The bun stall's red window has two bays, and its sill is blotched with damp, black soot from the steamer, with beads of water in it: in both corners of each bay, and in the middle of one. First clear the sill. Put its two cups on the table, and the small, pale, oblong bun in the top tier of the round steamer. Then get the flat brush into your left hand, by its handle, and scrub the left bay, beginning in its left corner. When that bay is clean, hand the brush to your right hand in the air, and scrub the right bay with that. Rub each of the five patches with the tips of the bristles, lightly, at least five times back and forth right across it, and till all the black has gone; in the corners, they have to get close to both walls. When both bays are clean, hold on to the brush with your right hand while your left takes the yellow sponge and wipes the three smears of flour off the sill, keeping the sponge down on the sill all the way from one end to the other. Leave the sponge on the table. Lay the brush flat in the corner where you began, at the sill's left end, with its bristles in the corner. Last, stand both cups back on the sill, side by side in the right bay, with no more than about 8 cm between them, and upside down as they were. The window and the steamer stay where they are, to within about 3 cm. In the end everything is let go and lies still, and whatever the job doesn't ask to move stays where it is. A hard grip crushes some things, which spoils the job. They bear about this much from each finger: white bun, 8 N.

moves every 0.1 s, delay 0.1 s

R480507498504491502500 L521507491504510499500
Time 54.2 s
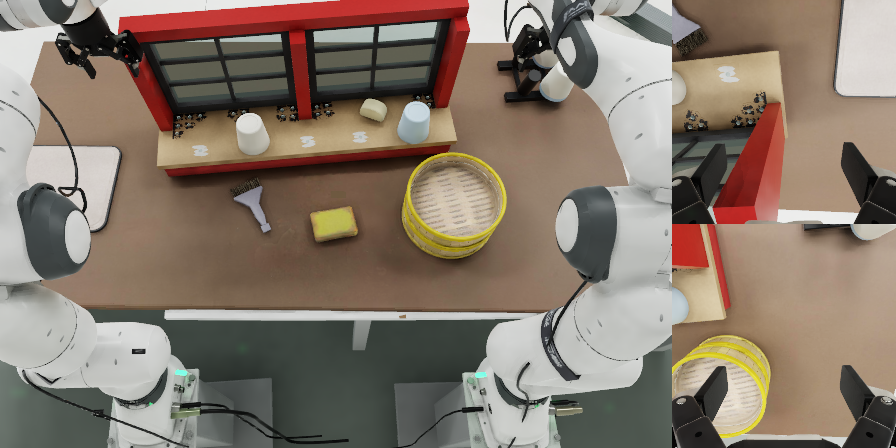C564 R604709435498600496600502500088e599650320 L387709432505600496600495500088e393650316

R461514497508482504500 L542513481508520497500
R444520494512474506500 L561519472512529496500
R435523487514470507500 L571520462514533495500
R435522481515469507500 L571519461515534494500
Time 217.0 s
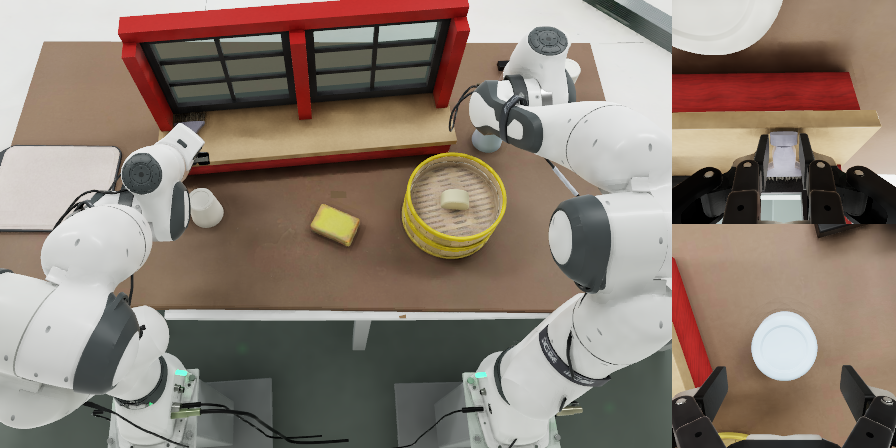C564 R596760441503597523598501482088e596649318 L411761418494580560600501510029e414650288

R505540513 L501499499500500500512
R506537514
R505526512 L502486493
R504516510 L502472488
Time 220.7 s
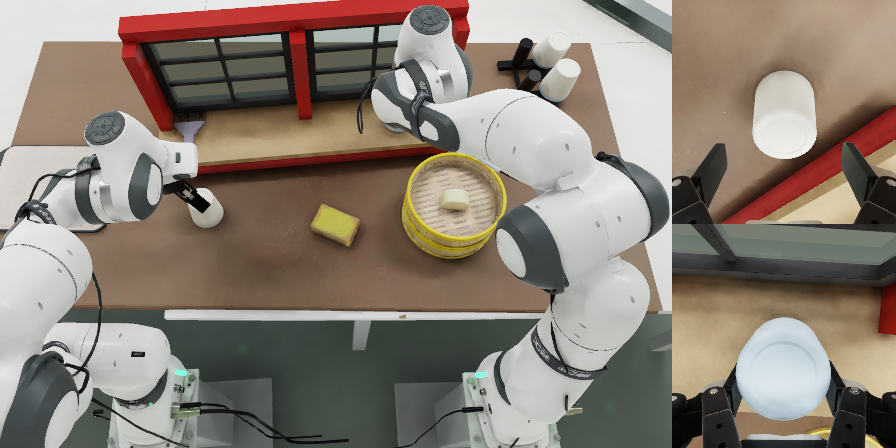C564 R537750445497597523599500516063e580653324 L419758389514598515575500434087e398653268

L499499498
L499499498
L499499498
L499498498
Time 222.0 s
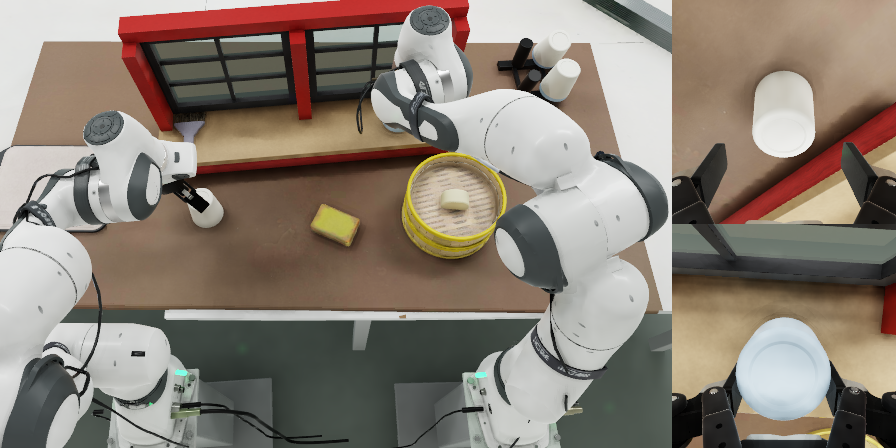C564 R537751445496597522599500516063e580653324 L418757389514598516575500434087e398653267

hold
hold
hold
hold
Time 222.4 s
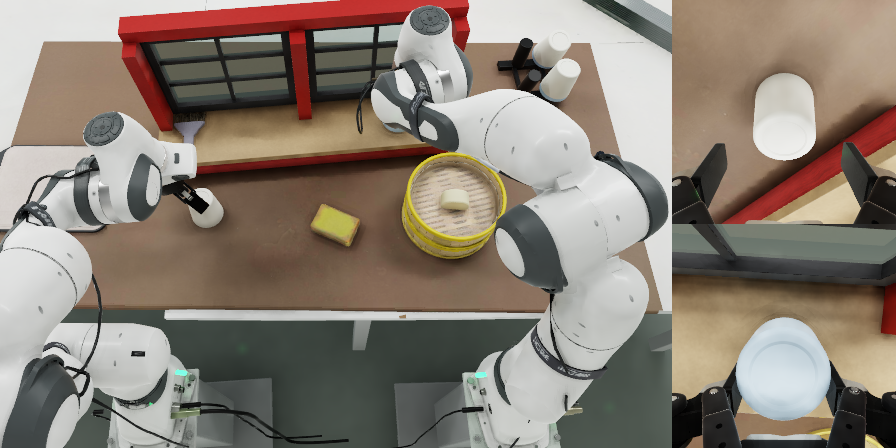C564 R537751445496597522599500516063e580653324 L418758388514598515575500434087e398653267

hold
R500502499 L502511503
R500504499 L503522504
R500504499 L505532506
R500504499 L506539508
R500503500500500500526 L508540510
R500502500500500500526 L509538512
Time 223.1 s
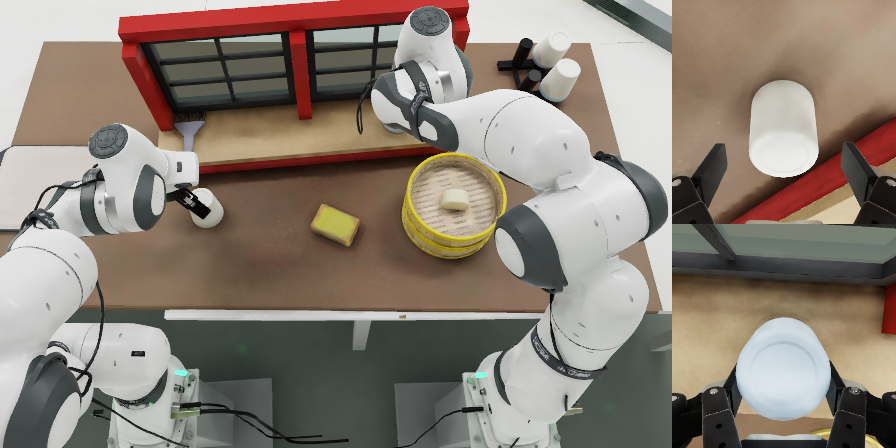C564 R537751445496597522599500516063e580653324 L418764388513598518576502435087e399652269

R500502500500500500526 L510529511
R500502499500500500519 L510520509
R501484496500500500506 L510513508
R502466492 L510508508
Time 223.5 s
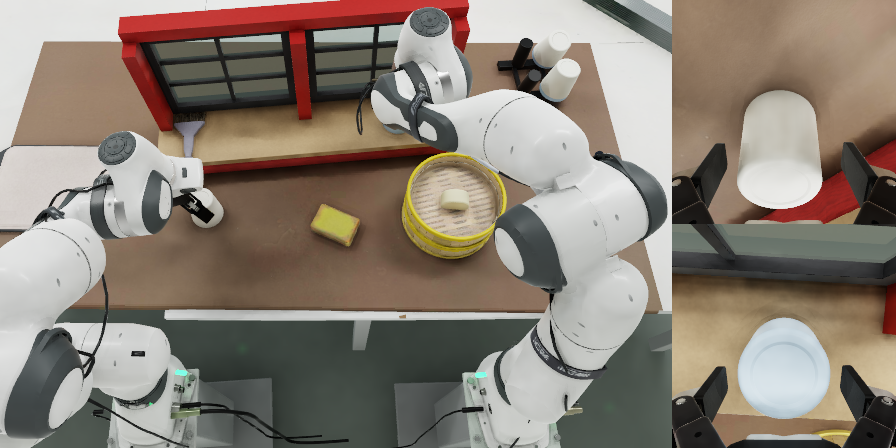C564 R537752445496597522599500516088e580653324 L418770389512598517576501435087e399650275

R512453487 L510505508499502499460
R523446480500501499500 L510503508499502499460
R544449474500502499500 L510503507499501499460
R562457469501504498500 L507503506498501499460
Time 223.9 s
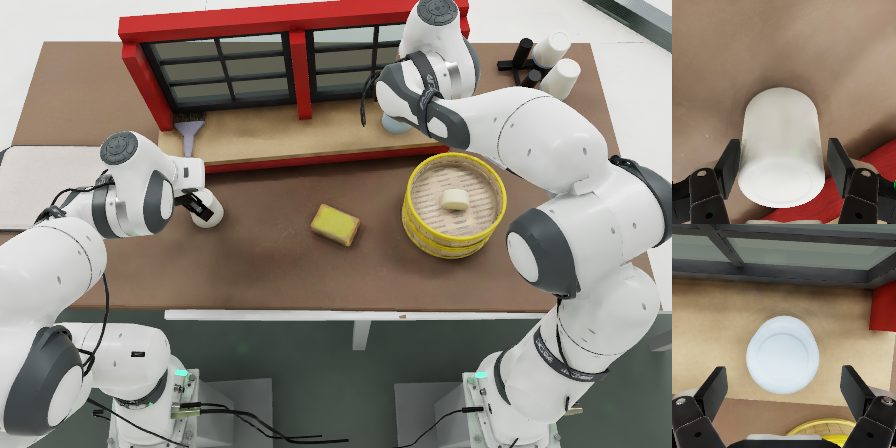C564 R539742443495597523599501517088e584651320 L419770390513598517576502435065e399650276

R575466465501505498500 L505503504498500499460
R579472461501506499500 L504503504498500499460
R578474459501506500500 L505487504498500499460
R576474458501506500500 L506471504
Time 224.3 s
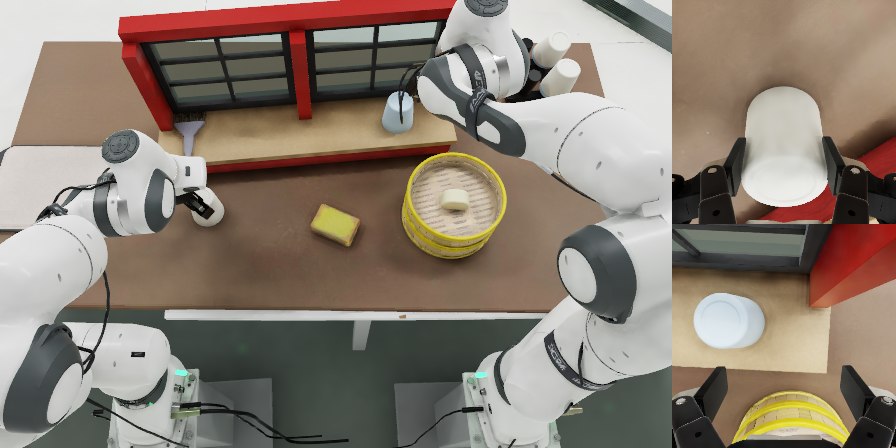C564 R558731437496597525599500514088e598647310 L419770390513598517575502434061e399650276

R575474459501505500500 L521462511
R574474460501505499500 L532458517
R575475461501505499500e543509445 L547460523
R575475462502504499500e538511446 L558465527
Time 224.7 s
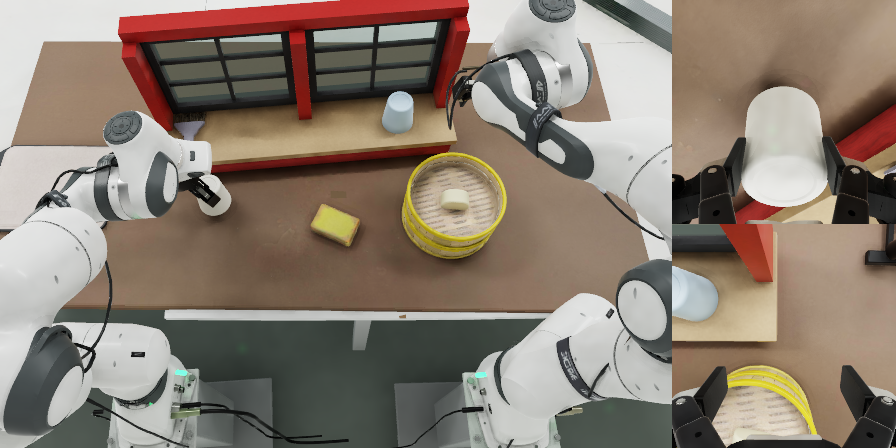C564 R579724428496596526600501510088e612647296 L426761395515597517574500433061e400650276

R555483471501503498500 L564471531498498502490
R533490478 L566477536497499502490
R514497485 L566482541496499502490
R507501491500500496500 L566486544495498502490
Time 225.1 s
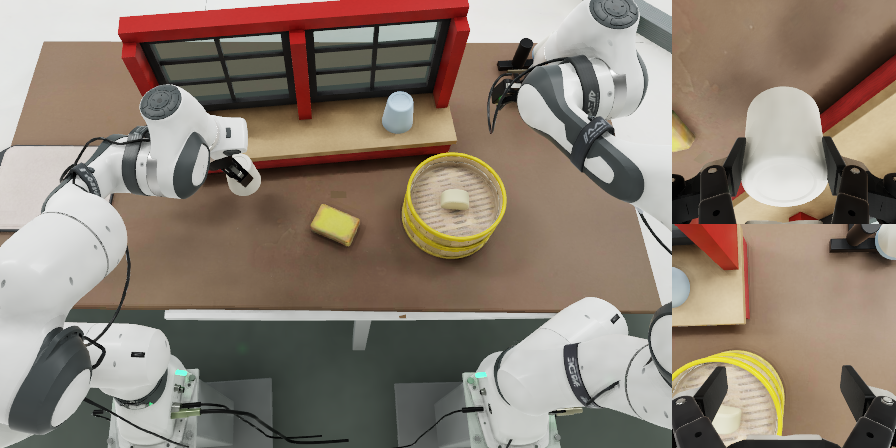C564 R594718421495596528600503507088e619649286 L447749401515597519574502433061e402649281

R507502493500500496500 L566489546495498502490
R509500494500501496500 L566491547496498502490
R508499495 L566494548496498501490
R506498495 L566496549496498501490
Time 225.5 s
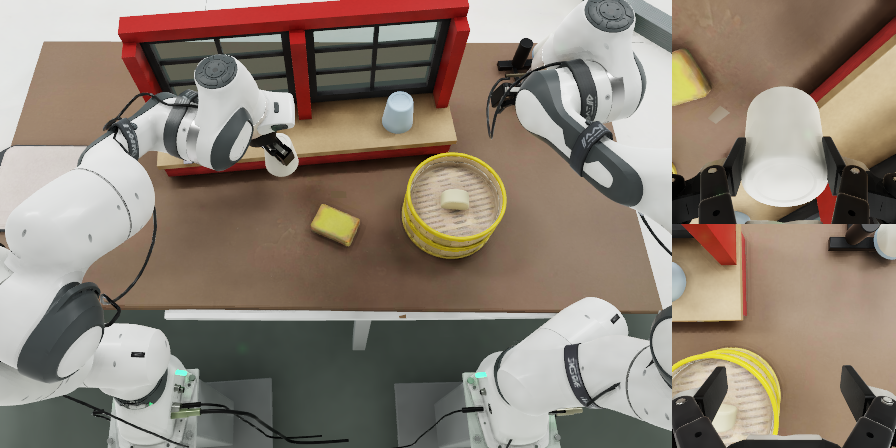C564 R594719420497596528600500509088e619649285 L469743411515597519574502433061e405648297

R503498496 L566499550496497501490
R501498496 L567501551496497501490
R500499498 L569503551497497501490
L570504551497497501490
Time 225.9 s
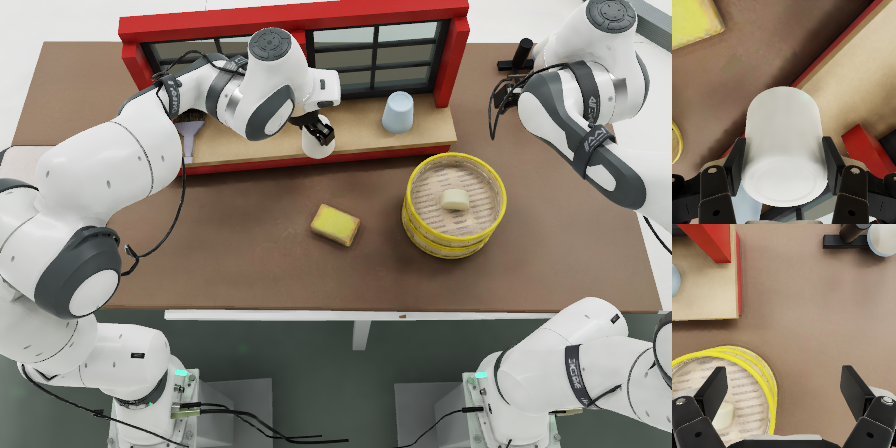C564 R595718419498596528600500507088e620650284 L490740421515597518574501432061e407652317

L561511550497497501490
L550518549497497502490
L531527547498496502490
L518532545499496503490
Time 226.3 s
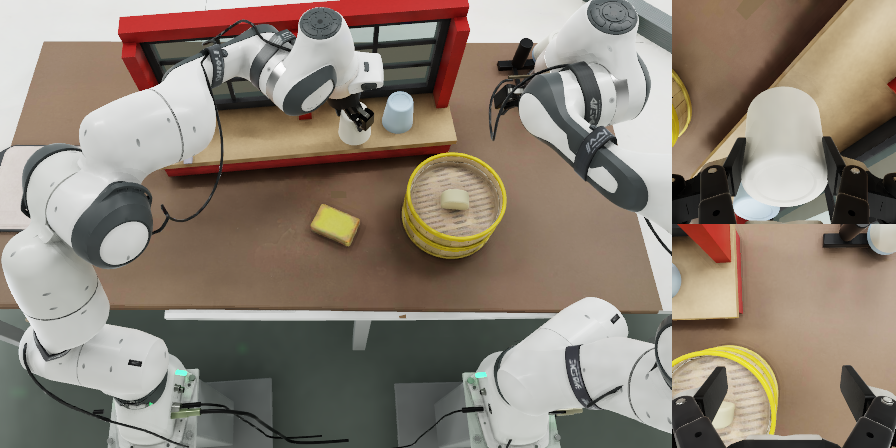C564 R595718419498596528600500507088e620650284 L510742430516597515573499431061e413661336

L508530539500495503490
L502524533500495503490
L498515525501496504490
L495508519501496504490
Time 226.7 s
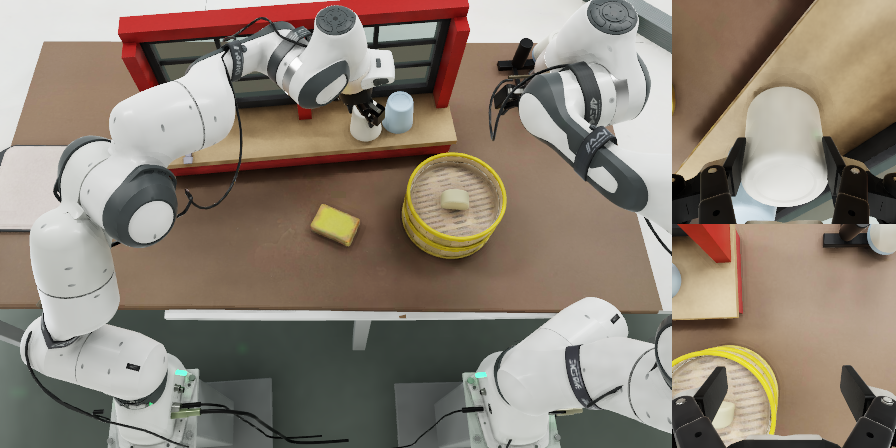C564 R595718419498596528600500507088e620650284 L515749438517598514573497432061e418669346

L493504515502496504490
L492503513502496504490
L491505512502496504490
L491506512501496505490
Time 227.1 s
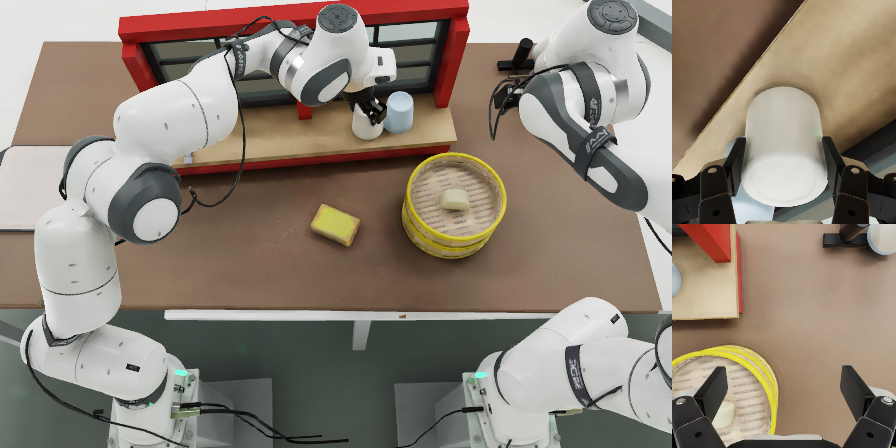C564 R595718419498596528600500507088e620650284 L516750439517598514573497432061e419671347

L493505510501497504490
L497504507
L500503504
L500502502
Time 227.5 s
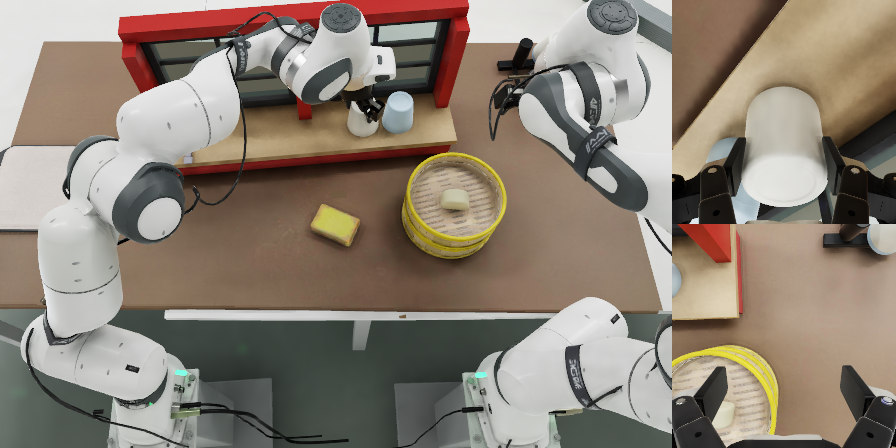C564 R595718419498596528600500507088e620650284 L514751442513598516575500434061e420672348

hold
hold
hold
hold
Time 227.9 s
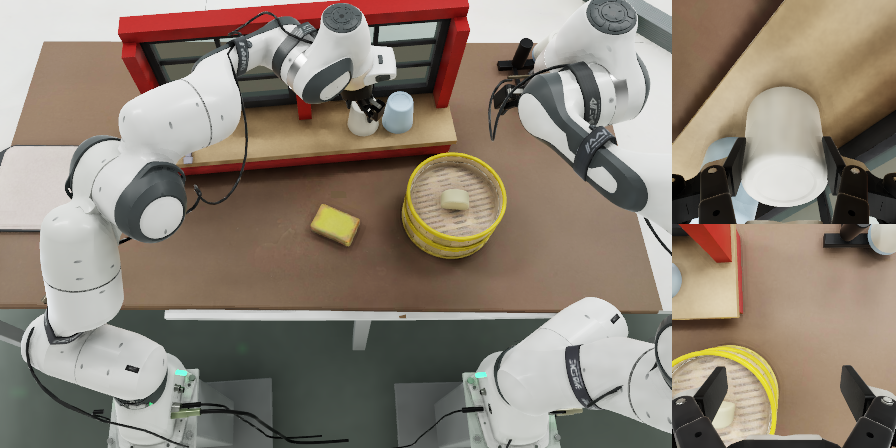C564 R595718419498596528600500507088e620650284 L514751443513598516575500434061e420672349

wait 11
L499501498
L499502498
L499502498
L499502499
L499502499500500500527
L499502499500500500527
L499502499500500500527
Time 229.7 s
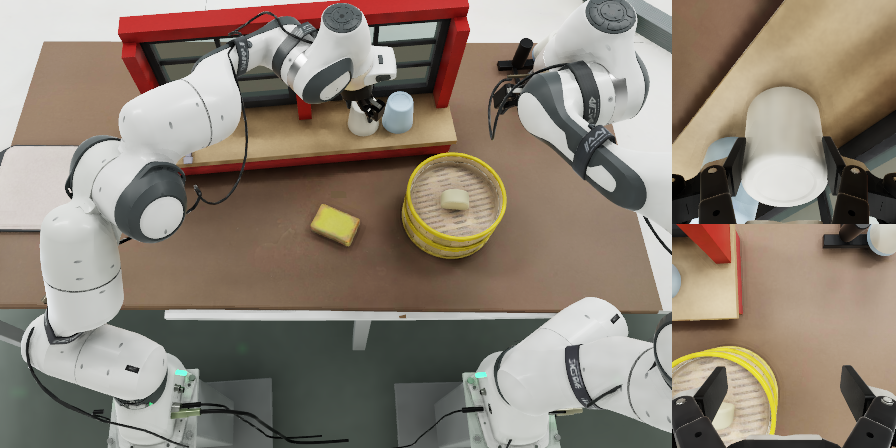C564 R595718419499596528600500507088e620650284 L514751442513598516575500434064e420672349

L499502499500500500521
L497485497500500500507
L495467494
L488455486
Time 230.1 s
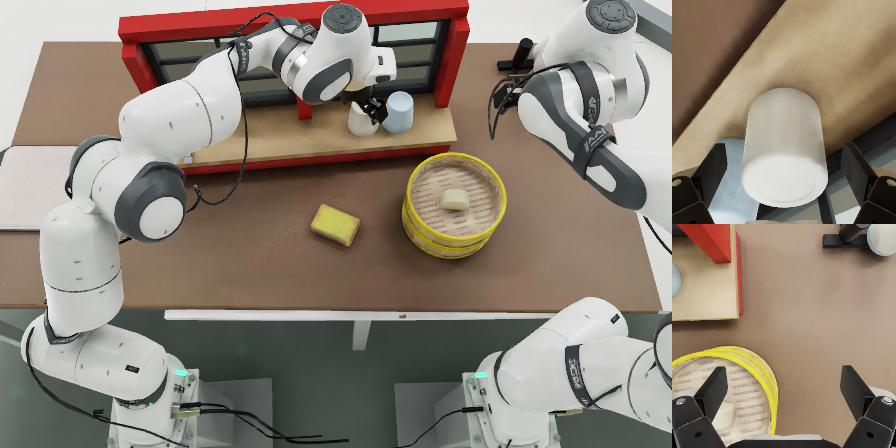C564 R595718419499596528600500507088e620650284 L514751442513598516575501434087e420672348

L483448479
L472453464
L462462452
L453471443
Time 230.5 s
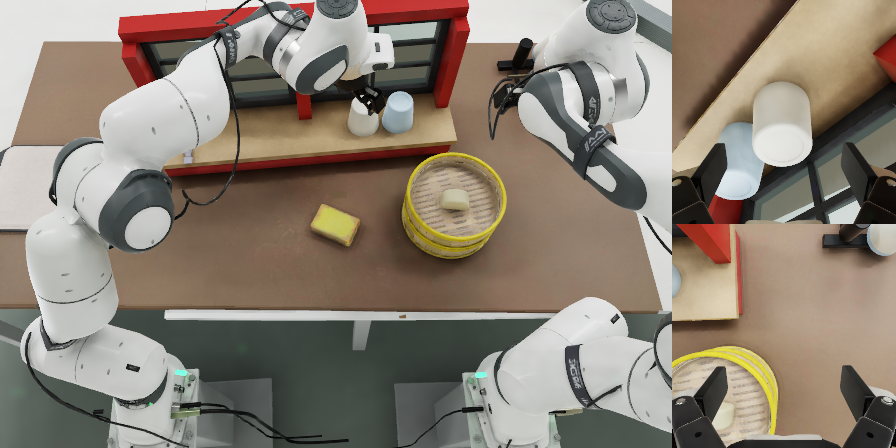C564 R595718419498596528600500507088e620650284 L510737438512598517576502435087e417665341

L447475438
L446475437
L447476437
L448476438
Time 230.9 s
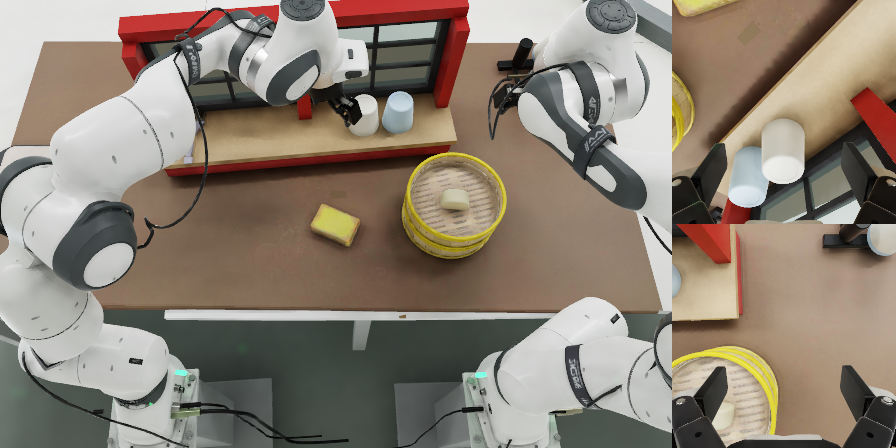C564 R595718419498596528600500507088e620650284 L496728423512598514576500435087e409654323

L449476439
L463483456
L476490472
L490496485
